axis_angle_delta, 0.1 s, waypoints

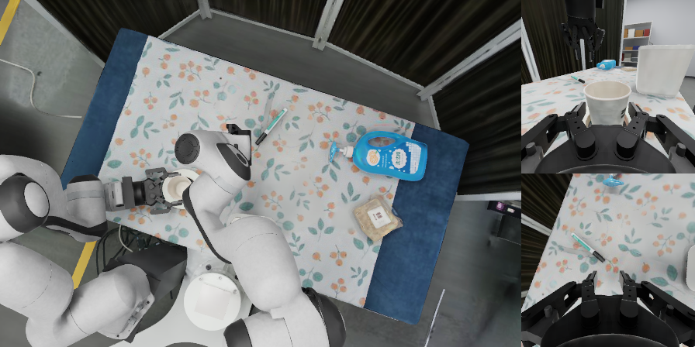R 528 98 126, 27 -24 -93, -89 -43 -15, 40. L 345 229 45, 53 -83 -17, -84 -54 0, 74. Camera 370 -30 1372, 9 4 -100, 42 -91 0

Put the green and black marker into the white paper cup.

right position: 3.3 -1.7 -3.9; rotation: -0.26 -0.05 0.96 38.9; gripper: 4.0
left position: 0.0 0.0 0.0; rotation: 0.74 -0.56 0.38 0.5; gripper: 8.5
